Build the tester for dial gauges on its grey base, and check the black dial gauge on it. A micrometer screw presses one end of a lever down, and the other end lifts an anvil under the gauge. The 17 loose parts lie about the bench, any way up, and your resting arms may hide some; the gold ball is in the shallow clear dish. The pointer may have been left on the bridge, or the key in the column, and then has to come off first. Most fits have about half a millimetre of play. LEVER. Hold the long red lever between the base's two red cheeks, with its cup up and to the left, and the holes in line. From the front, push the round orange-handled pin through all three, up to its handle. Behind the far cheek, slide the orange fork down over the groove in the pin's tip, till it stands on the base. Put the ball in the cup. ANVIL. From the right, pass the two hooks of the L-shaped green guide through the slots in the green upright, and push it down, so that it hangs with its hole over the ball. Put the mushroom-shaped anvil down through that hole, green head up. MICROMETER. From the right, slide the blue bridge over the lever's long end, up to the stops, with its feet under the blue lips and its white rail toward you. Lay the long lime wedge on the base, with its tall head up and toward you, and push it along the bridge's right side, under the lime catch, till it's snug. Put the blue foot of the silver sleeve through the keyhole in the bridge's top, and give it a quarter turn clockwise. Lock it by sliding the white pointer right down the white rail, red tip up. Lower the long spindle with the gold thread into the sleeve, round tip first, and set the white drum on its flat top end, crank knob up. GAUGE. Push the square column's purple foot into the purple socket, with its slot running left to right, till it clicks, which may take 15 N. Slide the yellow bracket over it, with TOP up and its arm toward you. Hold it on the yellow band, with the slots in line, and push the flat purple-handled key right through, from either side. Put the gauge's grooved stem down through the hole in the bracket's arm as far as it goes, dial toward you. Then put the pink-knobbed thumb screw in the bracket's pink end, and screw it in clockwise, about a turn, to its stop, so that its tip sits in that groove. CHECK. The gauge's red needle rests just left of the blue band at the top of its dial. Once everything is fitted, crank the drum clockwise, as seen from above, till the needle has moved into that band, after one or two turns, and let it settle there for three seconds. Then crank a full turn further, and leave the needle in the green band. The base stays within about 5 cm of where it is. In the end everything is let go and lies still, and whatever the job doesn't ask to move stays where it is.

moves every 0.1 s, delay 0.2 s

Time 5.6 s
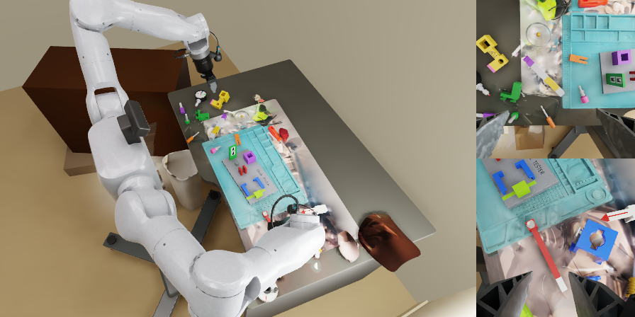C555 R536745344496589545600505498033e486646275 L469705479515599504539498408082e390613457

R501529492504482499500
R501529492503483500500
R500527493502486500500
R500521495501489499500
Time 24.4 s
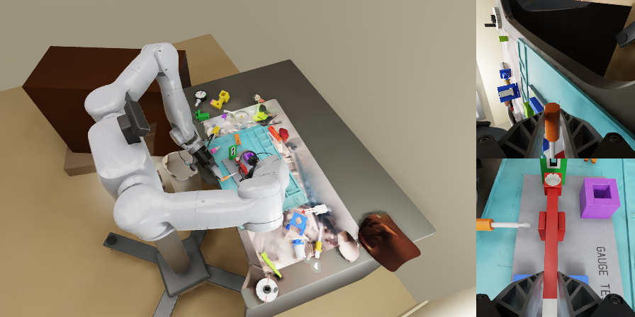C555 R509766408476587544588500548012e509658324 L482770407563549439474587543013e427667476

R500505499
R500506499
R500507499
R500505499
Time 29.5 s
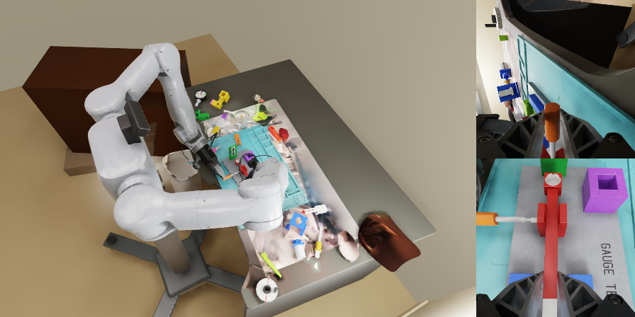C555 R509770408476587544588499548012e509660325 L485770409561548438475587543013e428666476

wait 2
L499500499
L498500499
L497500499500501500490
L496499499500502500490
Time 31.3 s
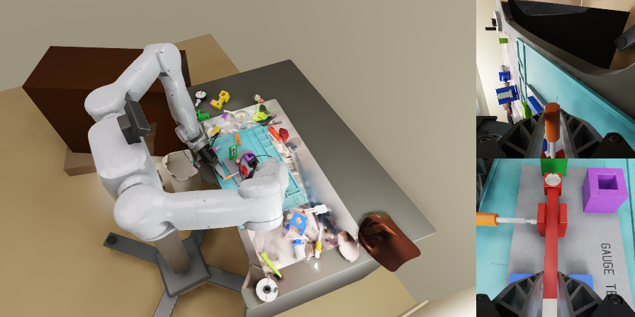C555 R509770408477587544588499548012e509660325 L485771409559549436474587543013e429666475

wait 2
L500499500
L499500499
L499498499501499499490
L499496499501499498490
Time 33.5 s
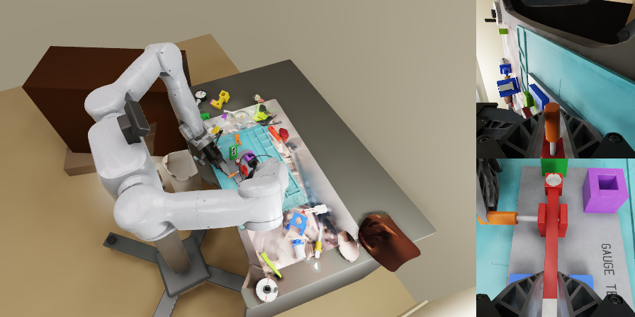C555 R509769408477587544588499548012e509660325 L490770412560548437475587543013e430665474

L507500504
L506500504
L507500504
L506500504
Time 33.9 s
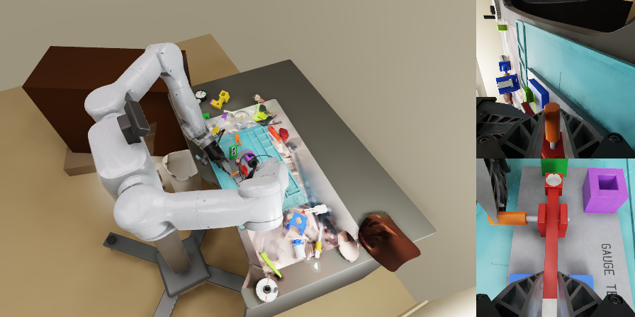C555 R509769408477587544588499548012e509660325 L492770413560548437475587543013e431665474

L506500504e497502502
L507500504e497503502
L507500504
L504500502
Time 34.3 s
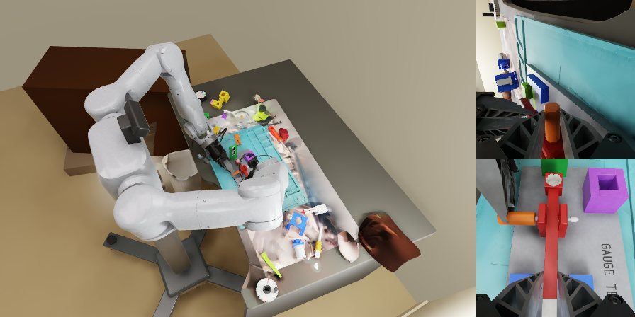C555 R509769408477587544588499548012e509660325 L495770414560549437475587543013e431665474

L503500502
L503500502
L503500502
L503500502
L503500502
L503500502
L503500502
R500501500500500500514 L503500502500499499514
R500501500500500500513 L503500502500499499513
R501501500500500500510 L502500501501499499510
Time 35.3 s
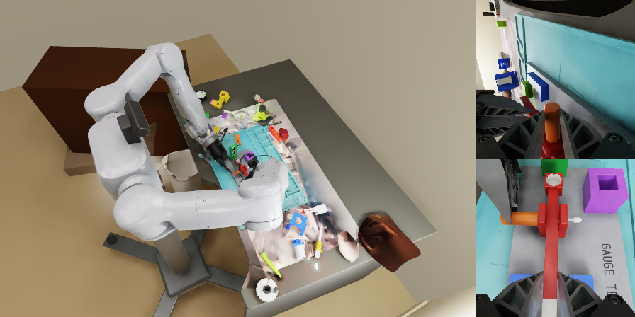C555 R509769408476587544588499548012e509660325 L495770414560549436475587543013e431666474

R503500501 L498501499
R502500501 L498501499
hold
R504492497 L492496507
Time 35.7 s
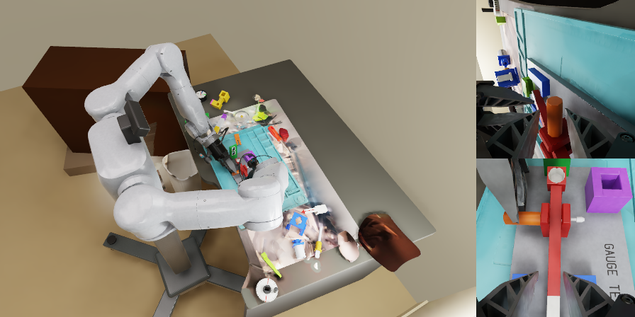C555 R508770407476587543587500549023e509660325 L497769415561548438476587544024e430666474

R506484493 L484490513
R514479491502503501534 L477488520499498504517
R520478491503505503534 L475488521498496507517
R518483493502505503522 L480491517498496505510
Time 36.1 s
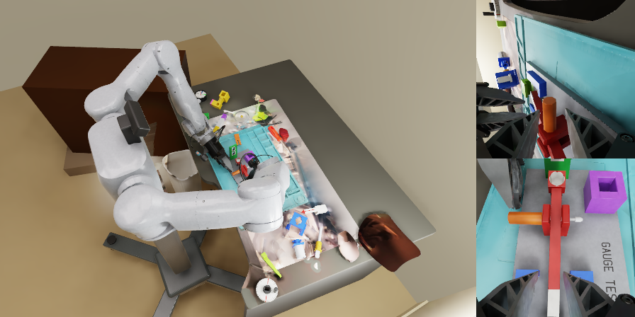C555 R509766406475587544588500548029e509658323 L491768418560549437474587543027e427664476

R523489498504507506530 L486495517497495509500
R527493500506510510526 L488498520496493514500
R533496500507512510515 L492498524496491515500
R531497500507512510500 L494498525496491516500e486488502
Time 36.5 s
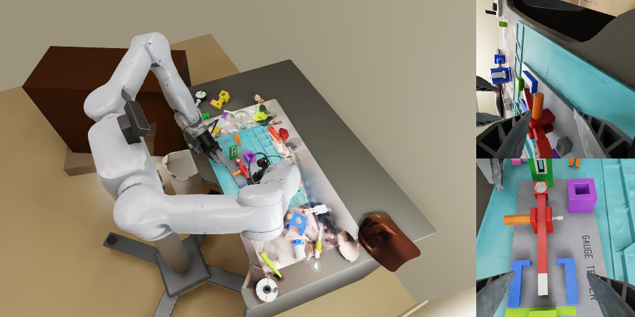C555 R517760404472582550591505541074e508658318 L483766425557555439459584537040e419658478

R530497500507512511500 L497498526496492516500e490489501
R530498499506512511500 L501497528496491515500
R530498499506511510500 L502498529497491515500
R529498500506509509500 L502499529497492515500
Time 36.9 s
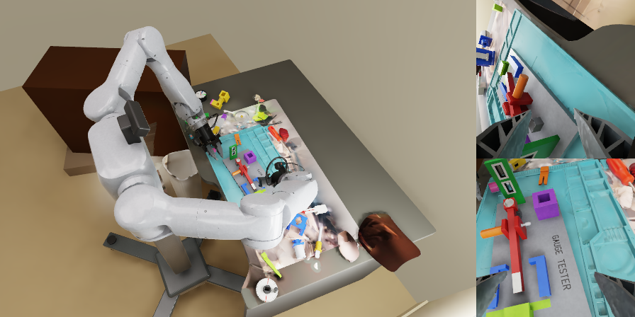C555 R528758404469572562595517527081e509665316 L479767434550564441435572524040e416654479

R518499500503505505500 L504499531496493515500
R506501501 L505499532496493516500
R499499502 L508500533497492516500
L507501532497492517500
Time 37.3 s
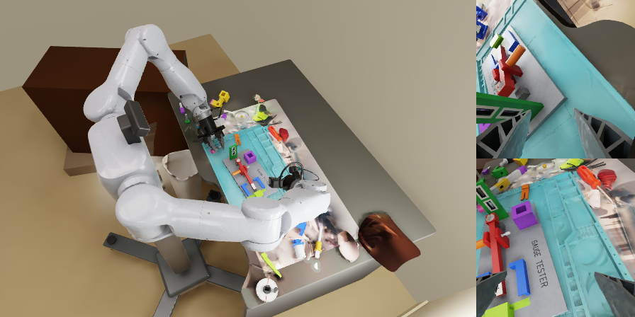C555 R537758403470565569595524519081e509671317 L479767445541570441418556510040e419651477

L507503532497493517500e520508494
L509504533497493517500e517515496
L513502533496492516500
L514503534496493516500
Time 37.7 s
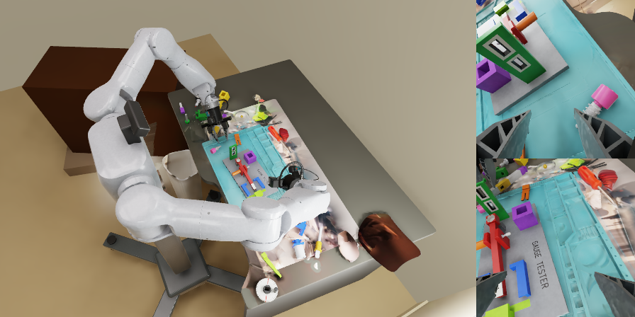C555 R537758403469565569595524519081e509672317 L482767458530575441406534496040e427652474

L515504532497495514500
L514505526498496511500e504538502
L513504520499496509500e500536502
L513501516498495506500
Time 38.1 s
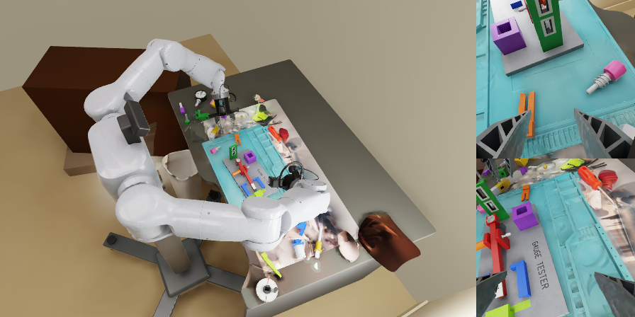C555 R537758403469565570595525519081e509672317 L487767470518577439402512485040e434662472

L507502509499497503500
L507504504
L507504503499500502500
L509505504
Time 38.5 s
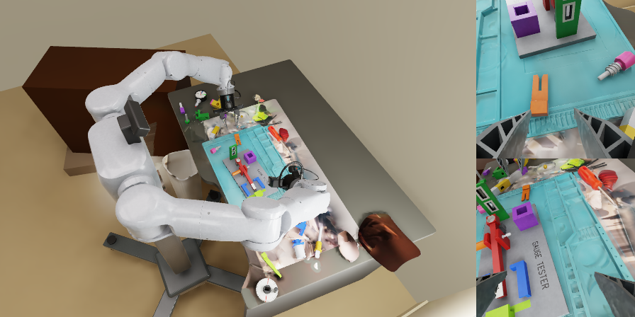C555 R537758404469565570595525519081e509672317 L491767476516577439402504480040e435673471

L508506503500499501500
L505505501
L504503501
L505503501500500502500
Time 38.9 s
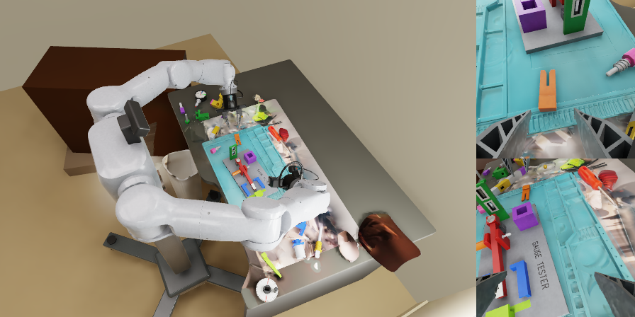C555 R537758404469565570595525519081e509672317 L494769478515577438402502479040e437681469

L506503501
L505504500
L502503499
L501501499
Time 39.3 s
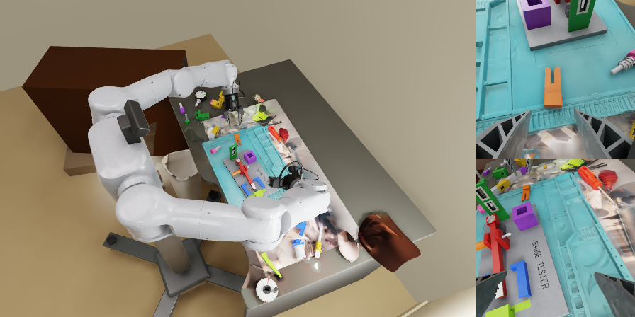C555 R537758404469565570595525519081e509672317 L495769479514578439402501479040e439688465

L501500498
hold
hold
hold
hold
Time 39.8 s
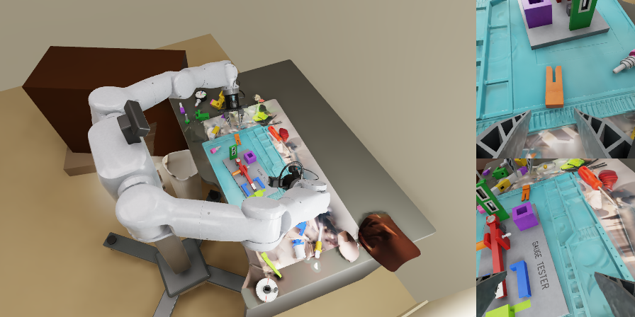C555 R537758404469565570595525519081e509672317 L496770479514578439402501479040e439689465

hold
L501506493501500501500
L501513487
L502513485
L504514489
L503511491
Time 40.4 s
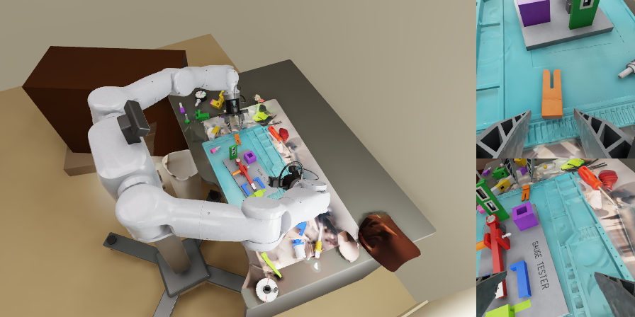C555 R537758404469565570595525519081e509672317 L496774474513578439402500479040e440686465

L500510492e500500500
L499505497500500500468
L500503498500499500467
L499502500500499501480
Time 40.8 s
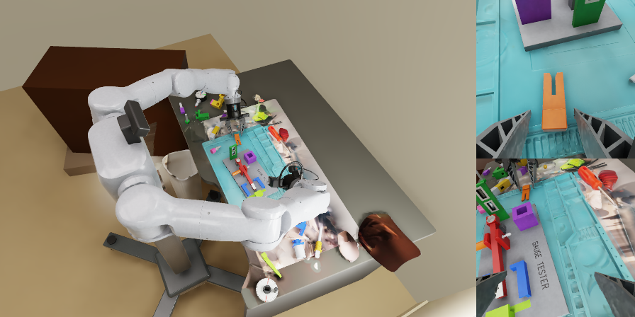C555 R537758404469565570595525519081e509672317 L497777471513578439402501479035e440686465

L499501501501500501488
L499501501501500500488
L499501501500500500488
L498499501
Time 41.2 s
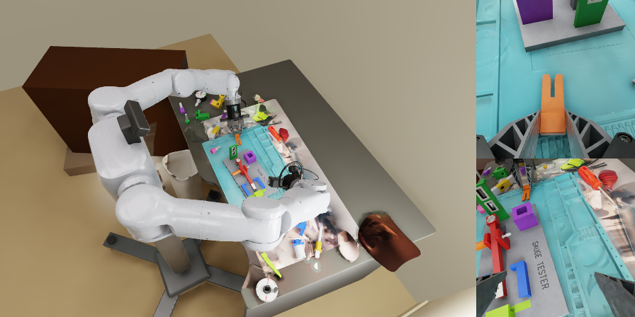C555 R537758404469565570595525519081e509672317 L498778471514578439402500478021e440686465

L498497501
L499489500
L500482501
L503476503
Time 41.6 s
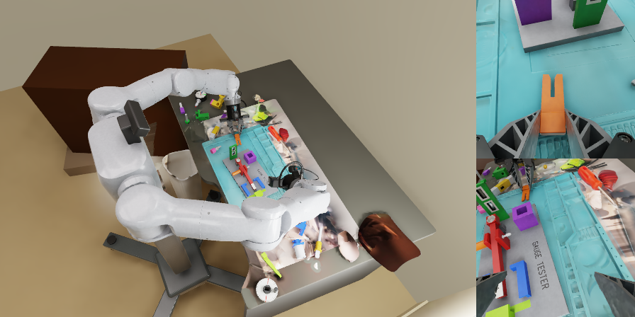C555 R537758404469565570595525519081e509672317 L497778470513578439402500479021e440685466

L504475504
L503483504
L503491503
L501496502
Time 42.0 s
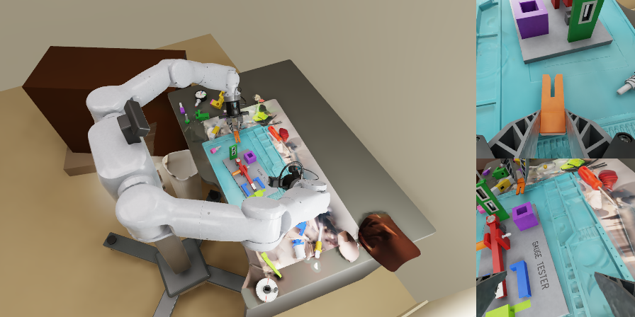C555 R537758404469565570595525519081e509672317 L496771470512578439402499479021e439677468

L502496503
L503495504
L502496503
L502497502
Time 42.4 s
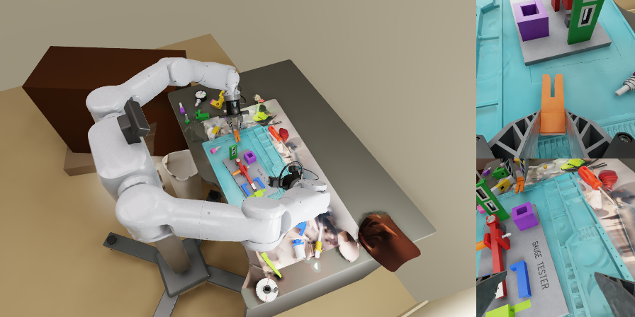C555 R537758404469565570595525519081e509672317 L496771470513578439402499479021e439676468

L501498501
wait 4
L510495500502501499490
L519490500504502499490
L526486496508507496490
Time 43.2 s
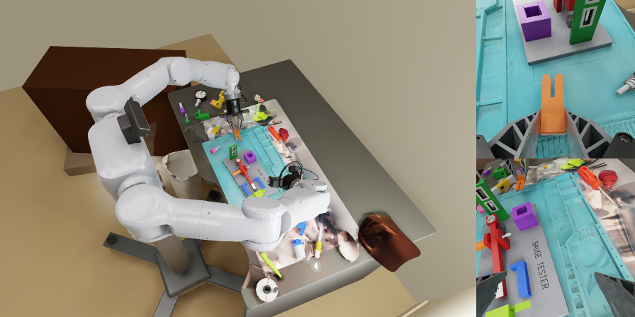C555 R537758404469565570595525519081e509672317 L497769471513579440402500478021e439675468

L527484493512510494490
L523484489514512494490
L519485488514512494490
L516487486514512494490
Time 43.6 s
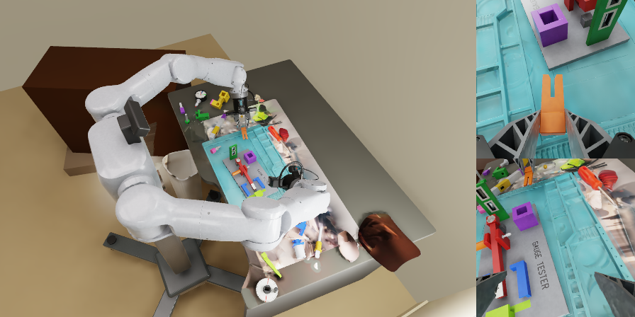C555 R537758404469565570595525519081e509672317 L506765470513585449401508488021e443669465

L514487486514512494490
L512487485514512495490e503468489
L511488485514511495490e501470489
L512488481513511493490
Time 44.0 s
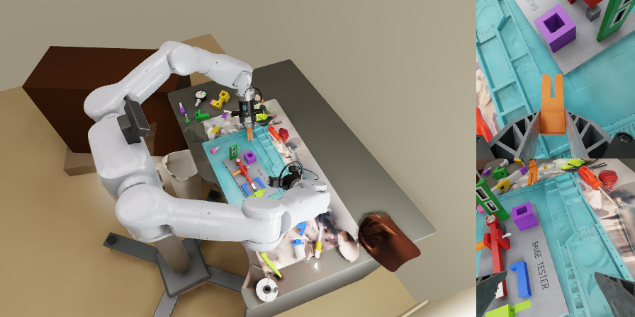C555 R537758404469565570595525519081e509672317 L512760466514593466402518507021e446654460

L510489482514512494490
L507490483514512495490
L507491482514512494490
L505491481514511494490
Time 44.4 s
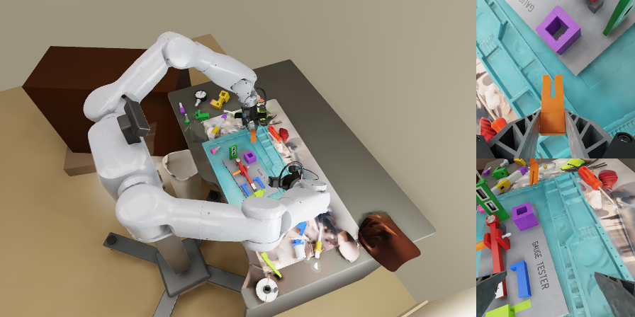C555 R537758404469565570595525519081e509672317 L517756460519596482406524526021e447643455

L503492481514511494490
L502492480514512495490
L501493480514512495490
L501493479514512494490e501485480
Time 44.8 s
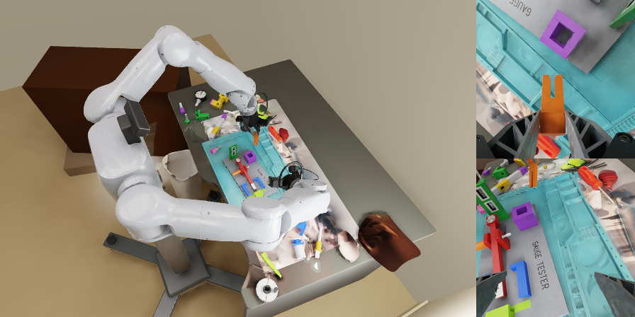C555 R537758404469565570595525519081e509672317 L519753454527596498414525545021e448634446

L499494477514512494490e501487480
L498495475514511495490
L497495476514512495490
L496496475514512494490
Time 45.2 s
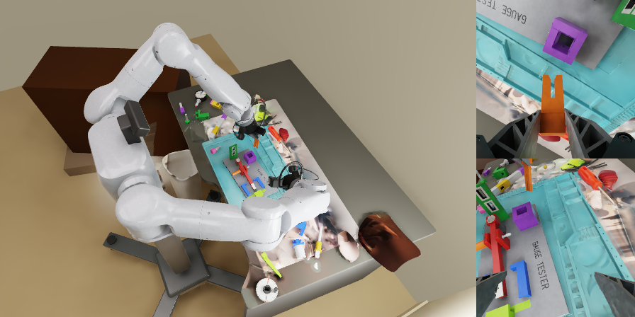C555 R537758404469565570595525519081e509672317 L519750447537592513424521562021e449628438

L494497475514512494490
L491498473514512495490
L490498473514512495490
L488500473513511496490
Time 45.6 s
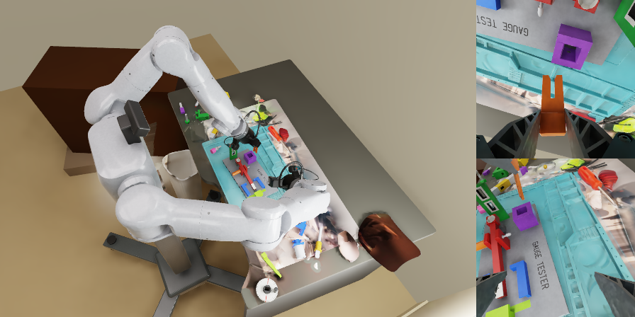C555 R537758404469565570595525519081e509672317 L518748438548584525437514576021e450625427

L488502475511509497490e505504488
L489502479508507498490e505506497
L490505484503504499490
L490509489502503500490
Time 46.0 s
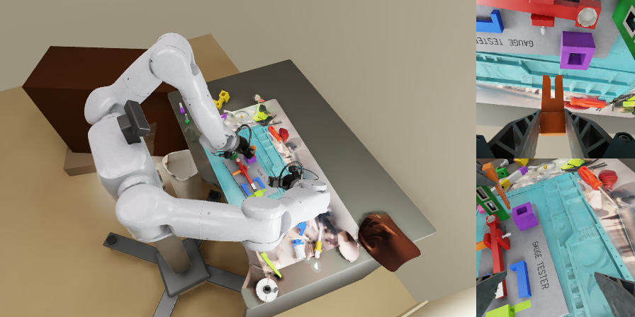C555 R537758404469565570595525519081e509672317 L515746430558575532448503586021e452625418

L491510491
L491511491e506510508
L493509492501501501490e505510511
L493510492
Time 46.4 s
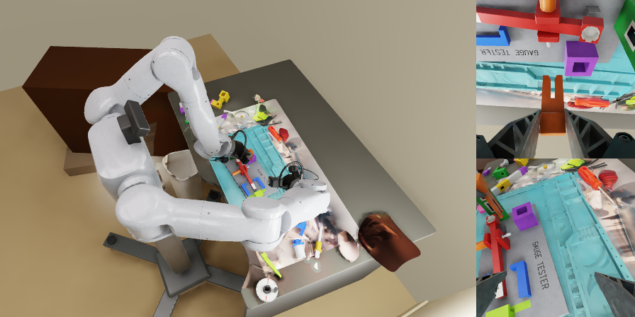C555 R537758404469565570595525519081e509672317 L512748426560573533451501587021e453627417

L493510492
L493509493500501501490
L494507494
L495506496e503506506
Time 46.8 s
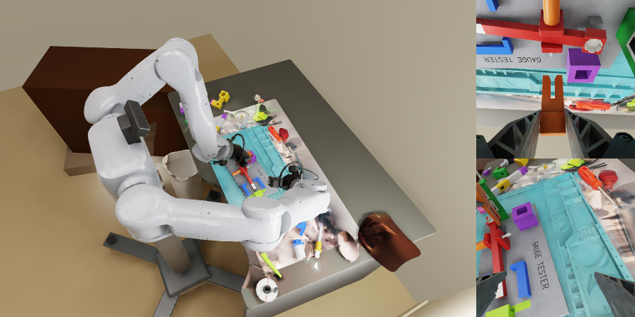C555 R537758404469565570595525519081e509672317 L511750424561572533451501587021e455629420

L497504498e502505507
L497505498
L497504498
L497504498
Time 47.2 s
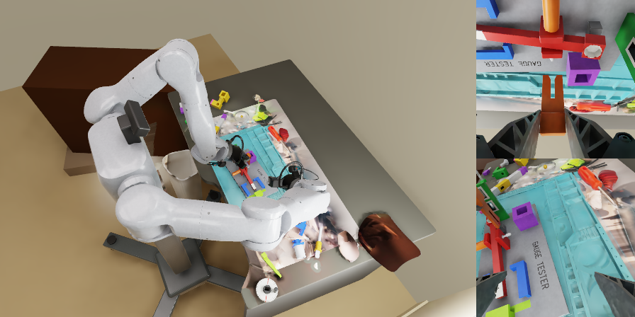C555 R537758404469565570595525519081e509672317 L510751424561572533452500588021e455630421

L498502498
L499501499
hold
hold
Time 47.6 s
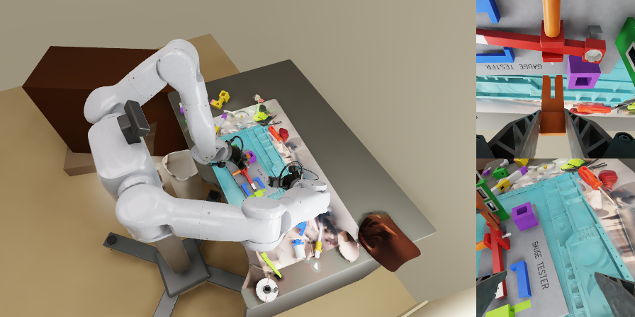C555 R537758404469565570595525519081e509672317 L509751423560573532452500588022e456630421

hold
L499503499501500499490
L498506499
L497507498501500499490
L499506500
L500506500e503508507
